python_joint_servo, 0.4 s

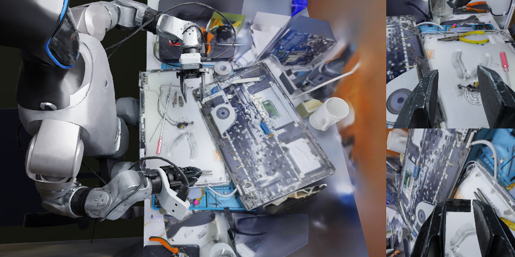R joints 17 -11 -20 -49 105 42 -52, 233 -160 104, 82 18 -55, -37 -57 -73, 23. L joints -24 54 -26 -4 -35 1 -65, 237 45 108, 0 -96 -30, -100 1 -6, 34. Camera 222 -244 712, 2 32 -95, 100 -5 0
right.servo_j([0.294, -0.198, -0.343, -0.849, 1.825, 0.725, -0.907])
right.gripper.move(0.023)
left.servo_j([-0.412, 0.936, -0.455, -0.078, -0.616, 0.013, -1.130])
left.gripper.move(0.034)

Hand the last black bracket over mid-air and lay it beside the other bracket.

right.servo_j([0.358, -0.123, -0.306, -0.709, 1.680, 0.794, -0.354])
right.gripper.move(0.000)
left.servo_j([-0.480, 0.728, -0.518, 0.071, -0.577, -0.101, -1.142])
left.gripper.move(0.029)
